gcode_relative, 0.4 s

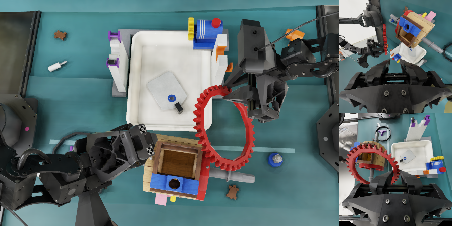R 50 -107 222, -2 62 -78, 100 -5 -6, 19. L -77 49 303, 38 -62 -69, -12 71 -69, 30. Camera -176 0 785, 30 2 -95, 3 -100 -1

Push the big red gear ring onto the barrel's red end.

T1 G91 G1 X-1.1 Y20.4 Z-12.7 A1.2 B0.5 C-0.5 S6.8
T2 G91 G1 X-2.8 Y-12.3 Z-5.2 A0.5 B-2.8 C-2.0 S30.5
